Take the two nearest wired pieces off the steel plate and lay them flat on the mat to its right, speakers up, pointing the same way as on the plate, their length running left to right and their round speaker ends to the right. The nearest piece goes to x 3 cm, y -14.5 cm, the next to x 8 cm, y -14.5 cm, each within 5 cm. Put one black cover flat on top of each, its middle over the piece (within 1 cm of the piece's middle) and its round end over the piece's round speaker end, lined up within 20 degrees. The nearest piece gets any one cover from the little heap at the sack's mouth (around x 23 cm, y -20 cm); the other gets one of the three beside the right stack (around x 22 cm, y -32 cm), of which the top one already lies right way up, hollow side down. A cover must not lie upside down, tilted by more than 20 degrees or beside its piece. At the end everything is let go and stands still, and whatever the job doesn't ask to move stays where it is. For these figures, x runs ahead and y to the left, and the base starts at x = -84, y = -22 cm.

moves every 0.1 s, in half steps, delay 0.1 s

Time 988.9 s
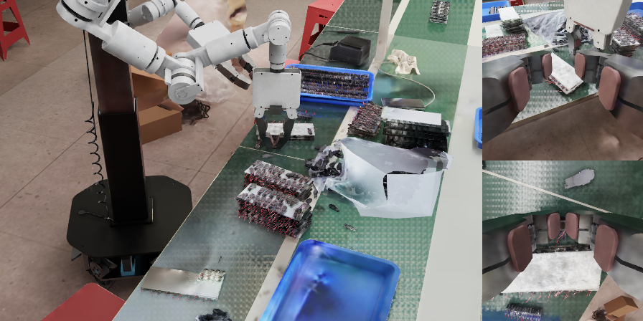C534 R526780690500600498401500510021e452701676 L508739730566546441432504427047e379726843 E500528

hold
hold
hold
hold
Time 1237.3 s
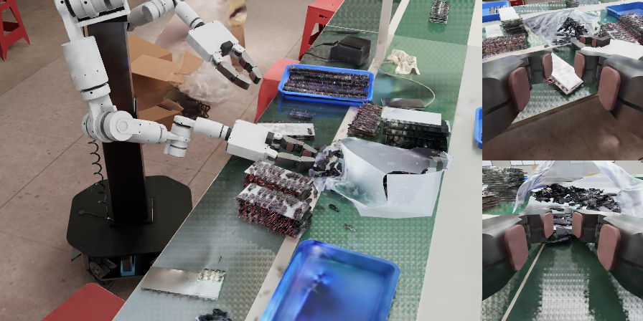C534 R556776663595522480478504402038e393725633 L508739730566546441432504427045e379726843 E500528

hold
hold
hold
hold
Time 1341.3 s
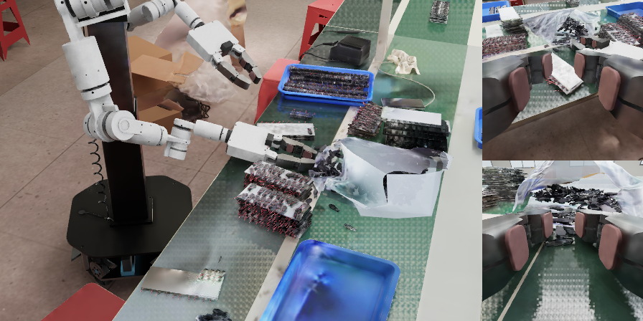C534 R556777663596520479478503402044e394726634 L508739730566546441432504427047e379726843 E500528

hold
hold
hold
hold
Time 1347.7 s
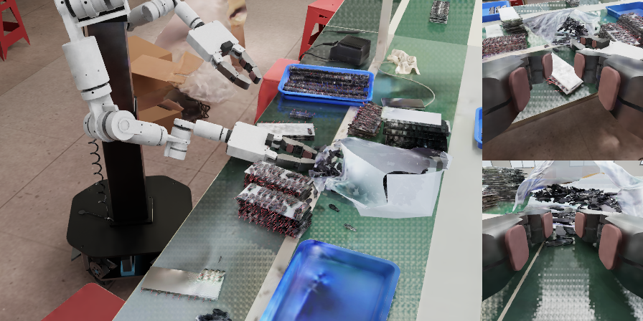C534 R556777663596520479478503402045e394726634 L508739730566546441432504427045e379726843 E500528

hold
hold
hold
hold
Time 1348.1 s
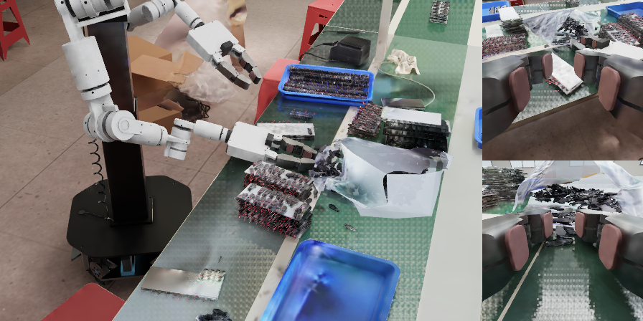C534 R556777663596520479478503402045e394726634 L508739730566546441432504427045e379726843 E500528

hold
hold
hold
hold
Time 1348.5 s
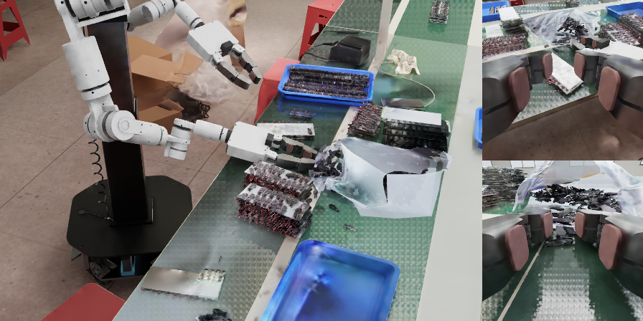C534 R556777663596520479478503402045e394726634 L508739730566546441432504427045e379726843 E500528

hold
hold
hold
hold
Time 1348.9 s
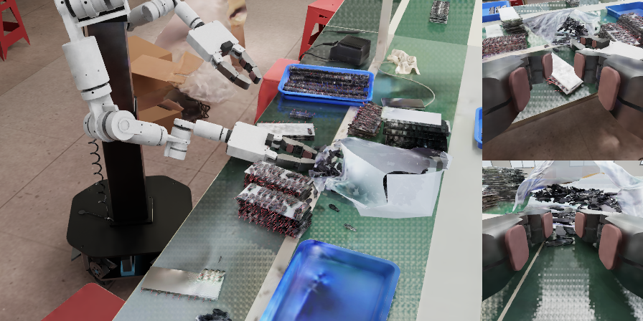C534 R556777663596520479478503402045e394726634 L508739730566546441432504427045e379726843 E500528

hold
hold
hold
hold
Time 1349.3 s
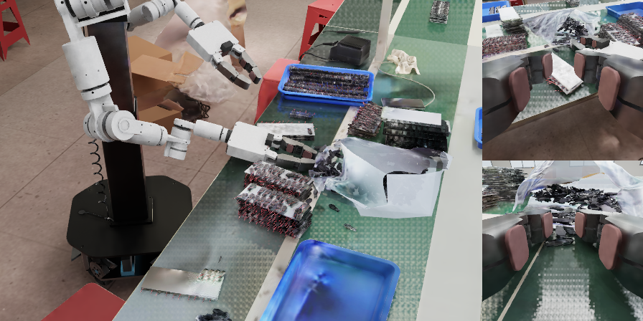C534 R556777663596520479478503402045e394726634 L508739730566546441432504427046e379726843 E500528

hold
hold
hold
hold
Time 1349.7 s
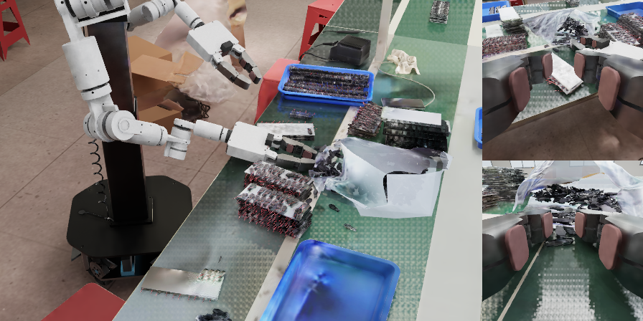C534 R556777663596520479478503402045e394726634 L508739730566546441432504427046e379726843 E500528

hold
hold
hold
hold
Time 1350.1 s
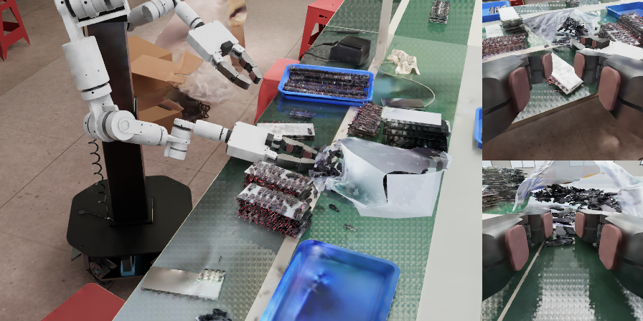C534 R556777663596520479478503402045e394726634 L508739730566546441432504427046e379726843 E500528

hold
hold
hold
hold
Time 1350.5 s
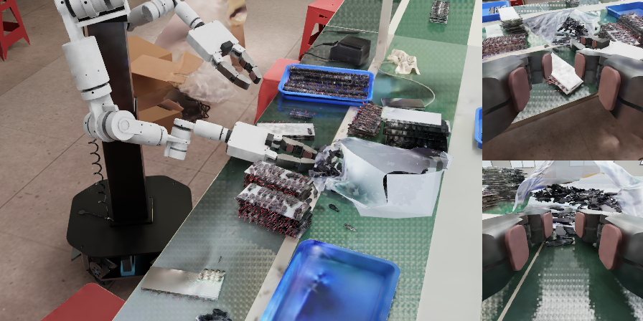C534 R556777663596520479478503402045e394726634 L508739730566546441432504427047e379726843 E500528

hold
hold
hold
hold
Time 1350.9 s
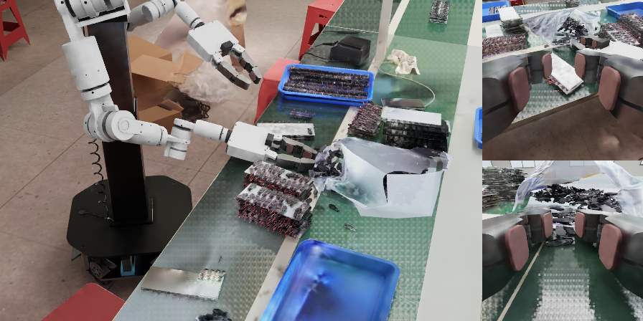C534 R556777663596520479478503402045e394726634 L508739730566546441432504427047e379726843 E500528

hold
hold
hold
hold
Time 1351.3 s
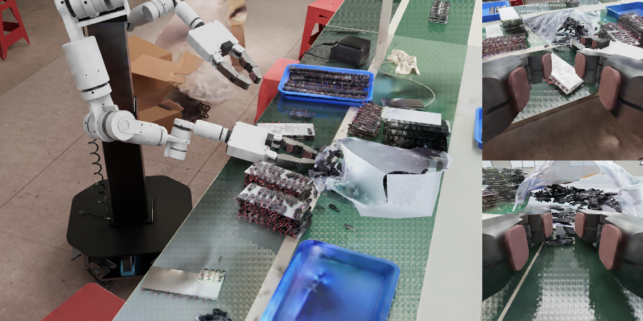C534 R556777663596520479478503402045e394726634 L508739730566546441432504427048e379726843 E500528

hold
hold
hold
hold
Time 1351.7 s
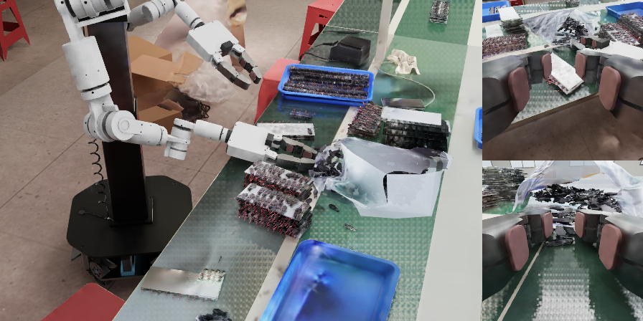C534 R556777663596520479478503402045e394726634 L508739730566546441432504427048e379726843 E500528

hold
hold
hold
hold
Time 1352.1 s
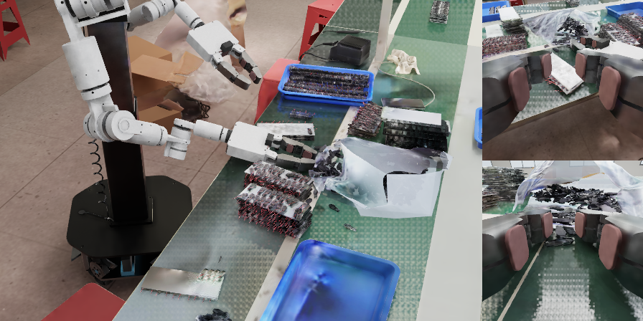C534 R556777663596520479478503402045e394726634 L508739730566546441432504427048e379726843 E500528

hold
hold
hold
hold
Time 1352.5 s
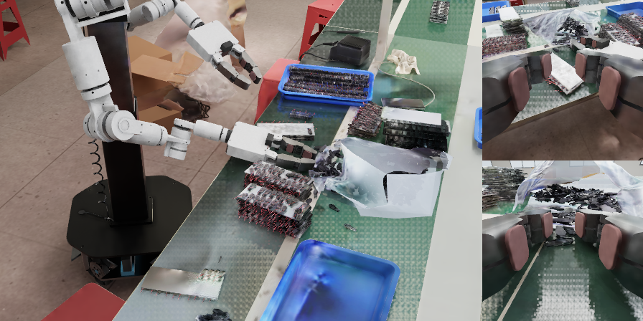C534 R556777663596520479478503402045e394726634 L508739730566546441432504427048e379726843 E500528

hold
hold
hold
hold
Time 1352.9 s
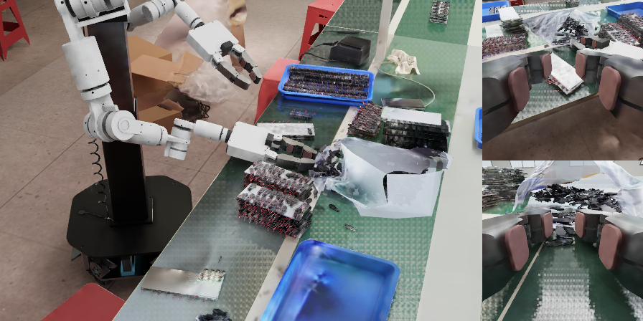C534 R556777663596520479478503402045e394726634 L508739730566546441432504427047e379726843 E500528

hold
hold
hold
hold
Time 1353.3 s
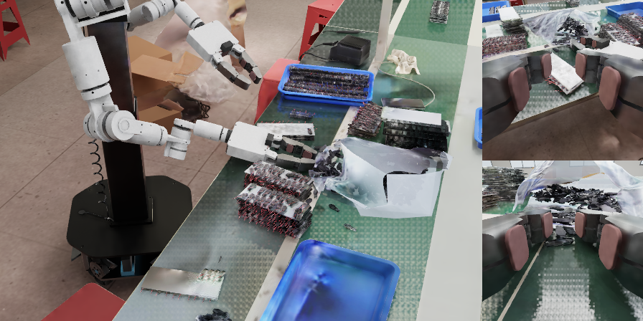C534 R556777663596520479478503402045e394726634 L508739730566546441432504427048e379726843 E500528

hold
hold
R500502500500500500512
R500502500500500500512
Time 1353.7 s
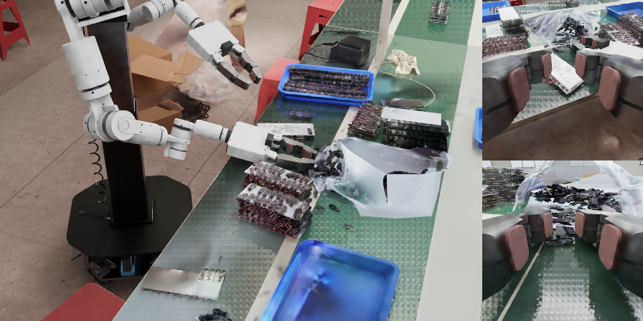C534 R556777663596520479478503402046e394726634 L508739730566546441432504427047e379726843 E500528

R500500500500498500521
R500500500500498500518
R500500500500500500509
hold
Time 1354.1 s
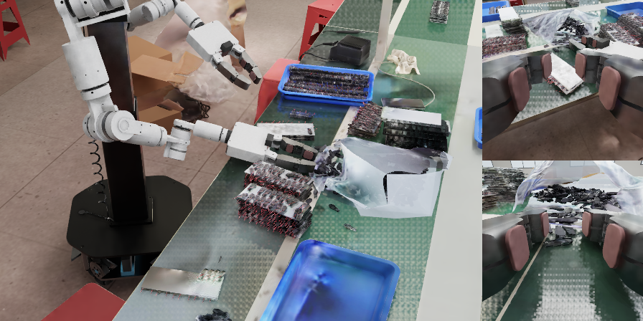C534 R556777662596520480478504402066e394726634 L508739730566546441432504427046e380726843 E500528

hold
hold
hold
hold
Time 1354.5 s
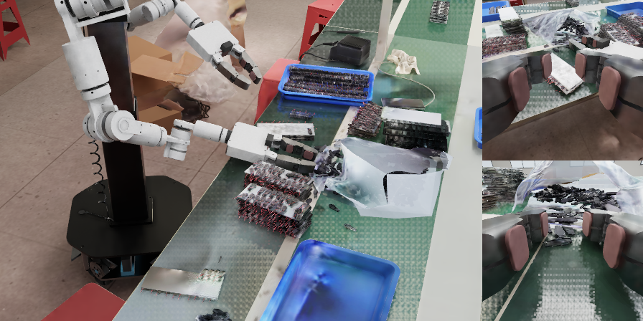C534 R556777662596520479478504402067e394726634 L508739730566546441432504427046e380726843 E500528

hold
hold
hold
hold
